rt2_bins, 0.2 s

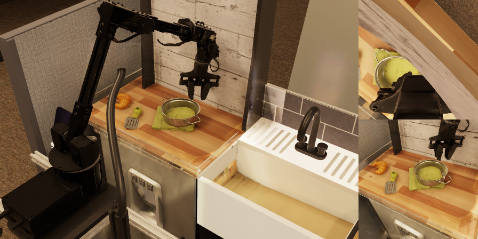R 378 -21 67, -6 12 -99, 67 -73 -13, 20. Camera -404 -591 673, 64 51 -58, 62 -78 -1

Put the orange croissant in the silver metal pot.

0 122 151 131 127 125 133 124
